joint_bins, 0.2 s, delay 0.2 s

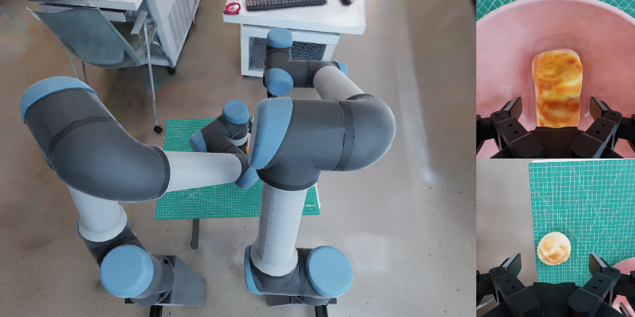R joints -183 -68 98 -120 -90 87, 607 -148 152, 0 0 -100, -100 0 0, 85. L joints -228 -72 123 -140 -90 -4, 416 -21 56, -1 0 -100, -71 -71 0, 85. Camera -84 -38 973, 48 1 -88, 0 -100 -2

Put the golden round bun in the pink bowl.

129 130 128 127 128 129 254 136 113 136 128 121 88 108
